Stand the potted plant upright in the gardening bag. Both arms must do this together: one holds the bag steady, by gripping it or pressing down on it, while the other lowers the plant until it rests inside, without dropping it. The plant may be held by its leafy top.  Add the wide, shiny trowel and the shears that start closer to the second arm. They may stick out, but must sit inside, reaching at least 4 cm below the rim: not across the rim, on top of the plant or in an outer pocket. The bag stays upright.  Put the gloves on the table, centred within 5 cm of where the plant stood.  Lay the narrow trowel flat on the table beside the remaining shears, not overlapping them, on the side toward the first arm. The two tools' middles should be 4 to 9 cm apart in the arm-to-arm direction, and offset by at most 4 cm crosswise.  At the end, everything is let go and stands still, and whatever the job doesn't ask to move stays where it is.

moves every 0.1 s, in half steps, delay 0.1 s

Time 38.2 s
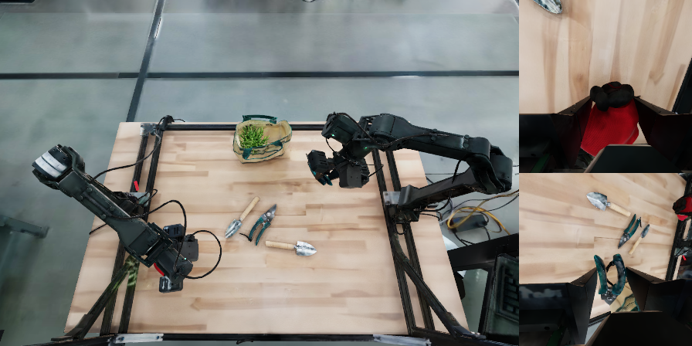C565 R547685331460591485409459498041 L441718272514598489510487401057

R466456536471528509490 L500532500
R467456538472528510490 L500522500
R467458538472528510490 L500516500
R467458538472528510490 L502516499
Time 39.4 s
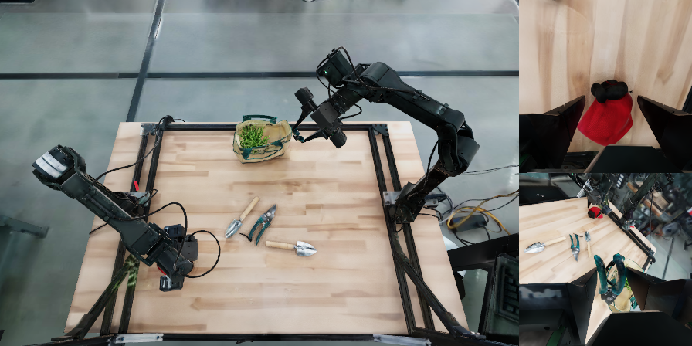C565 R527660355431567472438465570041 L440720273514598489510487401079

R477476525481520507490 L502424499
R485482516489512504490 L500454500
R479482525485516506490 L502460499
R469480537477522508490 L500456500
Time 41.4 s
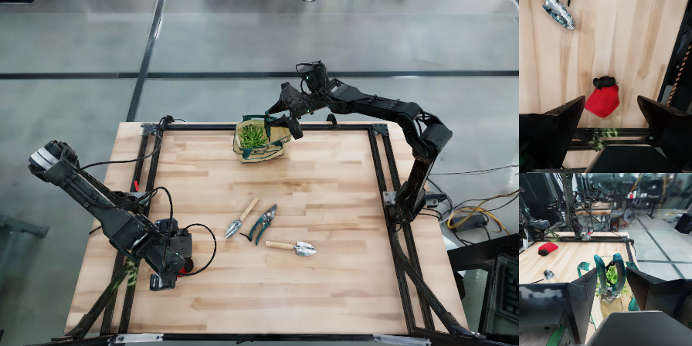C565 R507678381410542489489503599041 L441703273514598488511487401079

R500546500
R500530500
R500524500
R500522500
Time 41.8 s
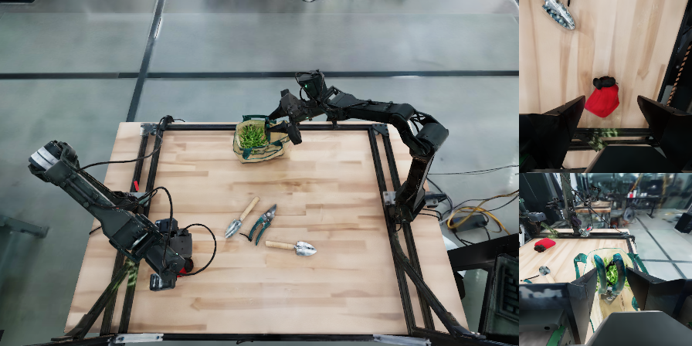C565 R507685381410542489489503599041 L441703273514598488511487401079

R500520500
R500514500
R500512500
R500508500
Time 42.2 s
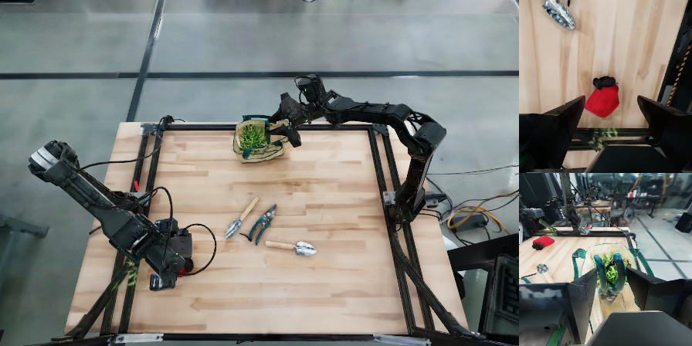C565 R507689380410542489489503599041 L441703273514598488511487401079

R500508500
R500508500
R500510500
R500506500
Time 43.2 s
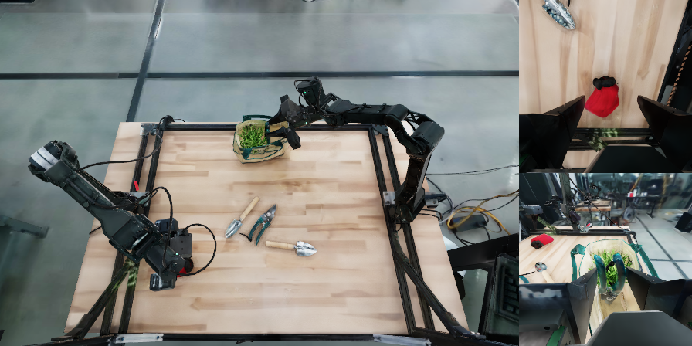C565 R507692380410542489489503599041 L441703273514598488511487401079

R500498500500500500511
hold
hold
hold
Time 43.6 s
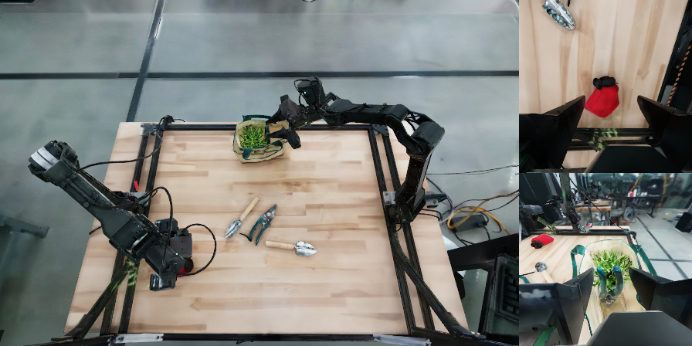C565 R507691380410542489489503599051 L441703273514598488511487401079

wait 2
R511486500
R522470502
R534456494499500496500
R539448484500500494500
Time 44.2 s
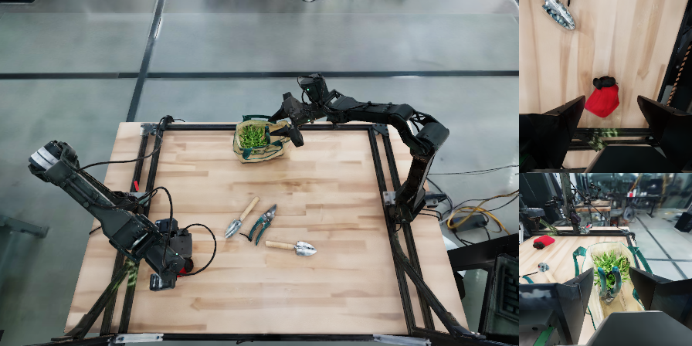C565 R510687381410543489489503599051 L441703273514598488511487401079

R531460457499502485494
R518474438501502478494
R507488449499502481500
R502496448499502479500
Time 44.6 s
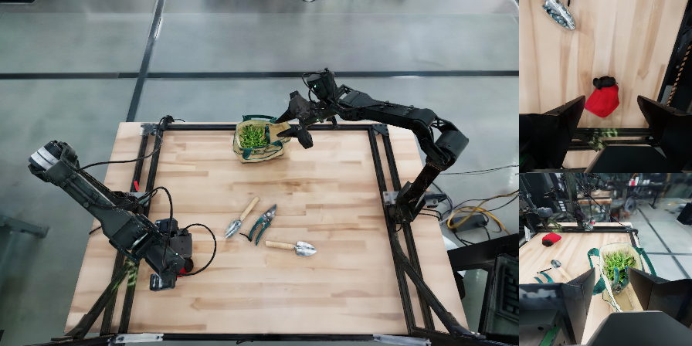C565 R515680372415552490490504599046 L441703273514598488511487401079

R499502439500504477500
R497506422499504473500
R499502456498504484500
R499508456498502484500
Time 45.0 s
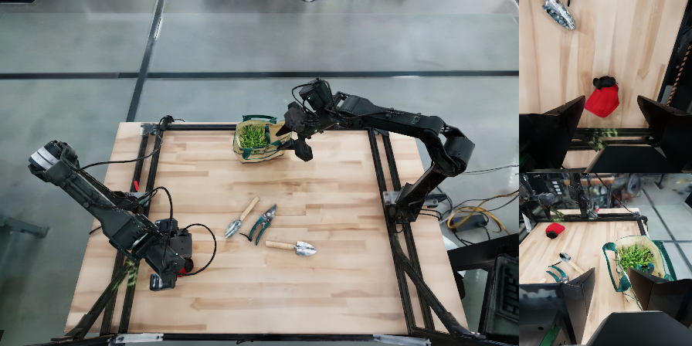C565 R515680360424565491493506600046 L441703273514598488511487401079

R500516442498504477500
R498518424500504470500
R499510458500504483500
R498516460498502484500
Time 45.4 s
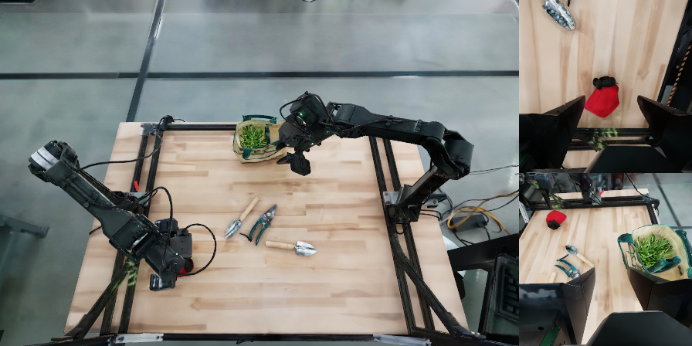C565 R514683349435575492496507600046 L441703273514598488511487401079

R498526448499502479500
R497530429499502473500
R499520458500504483500
R500520460500504483500
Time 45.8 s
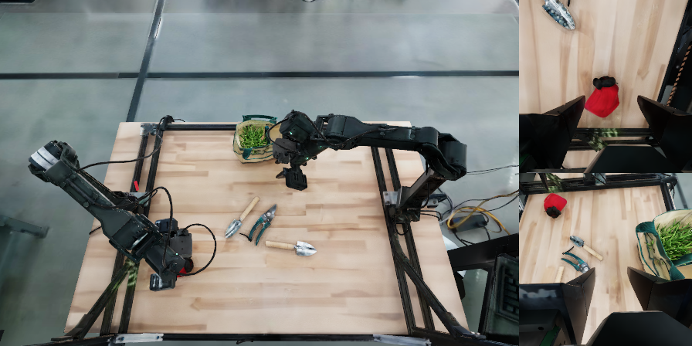C565 R514687338446584493498508600046 L441703273514598488511487401079

R500528447498504477500
R498534432498504471500
R499522458500502483500
R499522458500502483500
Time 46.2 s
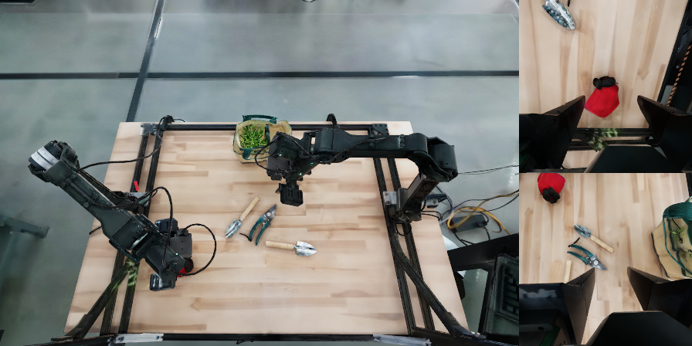C565 R514692328459591493502508600046 L441703273514598488511487401079

R500528447498504477500
R498534430499504473500
R499522456500502483500
R499522458500502483500
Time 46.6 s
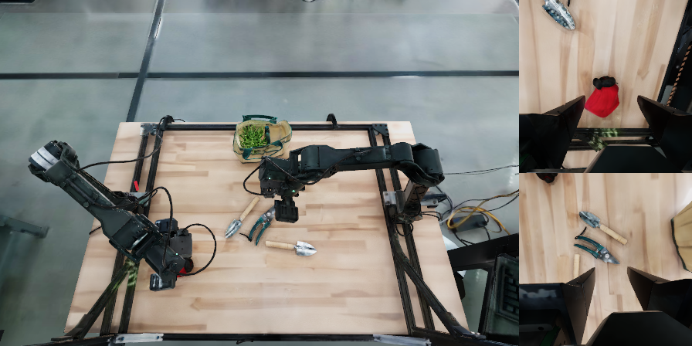C565 R514697317472596494505508600046 L441703273514598488511487401079

R500528447498504477500
R500534430499504473500
R501522457499502481500
R498520460498502484500
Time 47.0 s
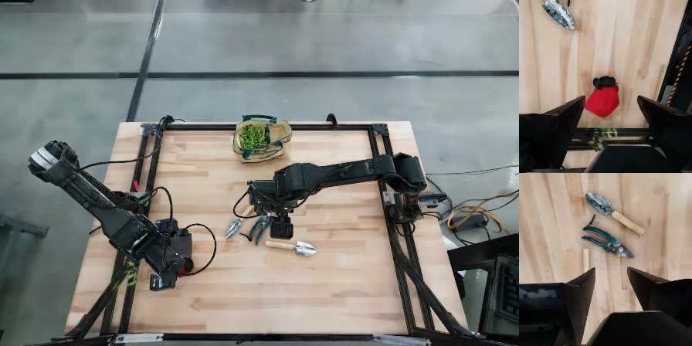C565 R514703307486599494508507599046 L441703273514598488511487401079

R497522456499502481500
R498524449499504481500
R500520460499504485500
R500516472500502487500
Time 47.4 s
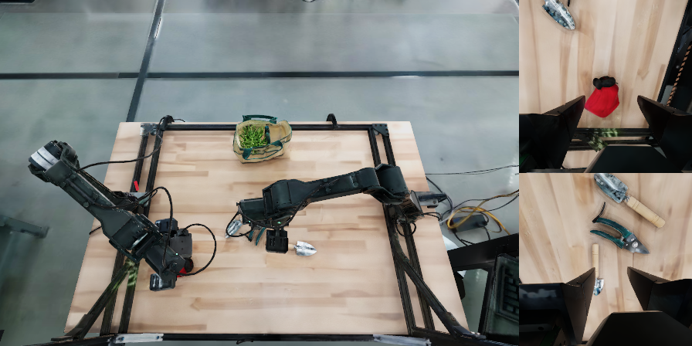C565 R513707299498600494510506599046 L441703273514598488511487401079

R500512477498500490500
R499510481499502492500
R500508483500502494500
R499506485
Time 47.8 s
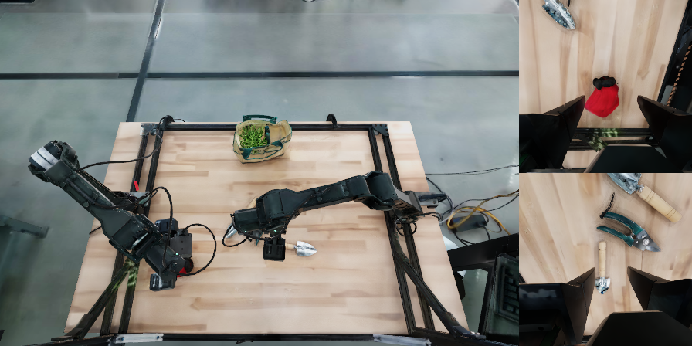C565 R513709295504600494512506599046 L441703273514598488511487401079

R500504489499500496500
R501506491499502496500
R500506489500502494500
R498506490
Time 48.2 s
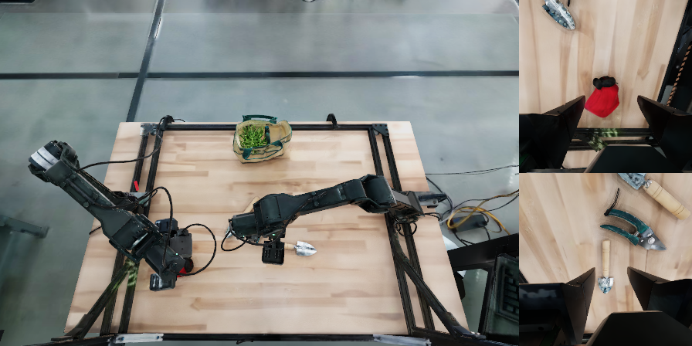C565 R513710292507600494512506599046 L441703273514598488511487401079

R499502492
R503504497
hold
hold
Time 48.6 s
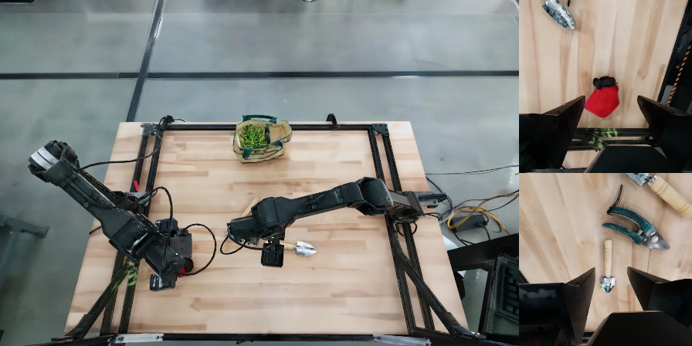C565 R513711291509599494513505599046 L441703273514598488511487401079

hold
hold
R495516498500500496500
R489532498
R483552495502500493500
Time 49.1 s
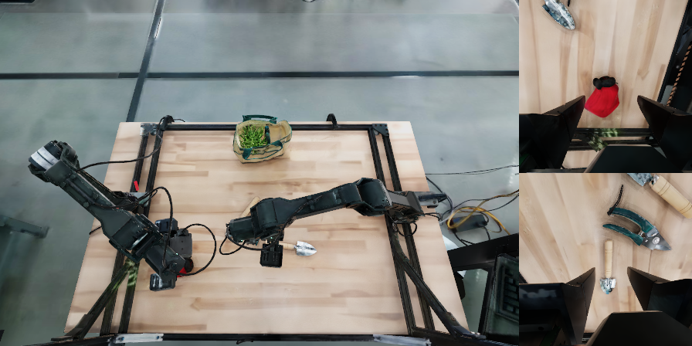C565 R513713291510599494513505599046 L441703273514598488511487401079

R481568494503502490500
R486548497502502493500
R494536500504500492500
R496534500503500490500
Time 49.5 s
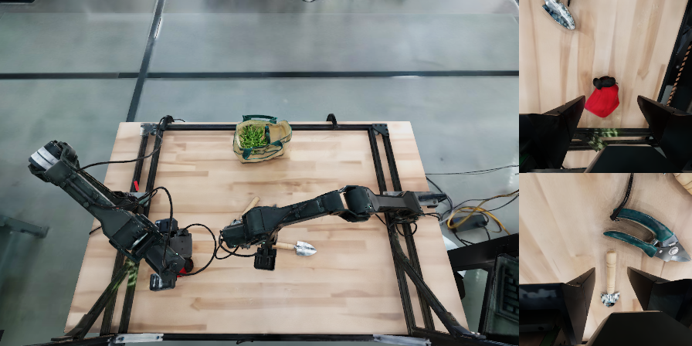C565 R510723290515599495514503599046 L441703273514598488511487401079

R497532499502500493500
R500524500
R500516500
R500516500
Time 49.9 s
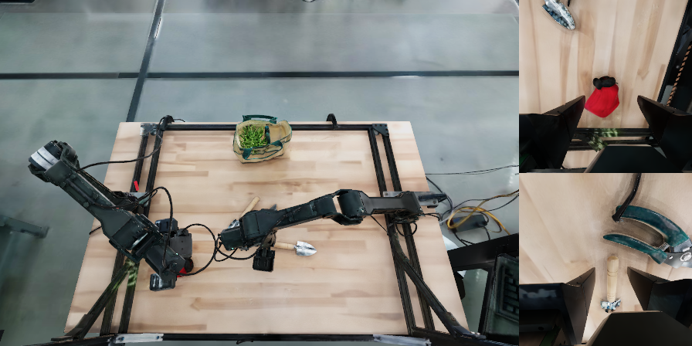C565 R510729290519598496514501599046 L441703273514598488511487401079

R500510500500500500460
R500502500501500502460
R500502500500500500467
R500500500500500500485
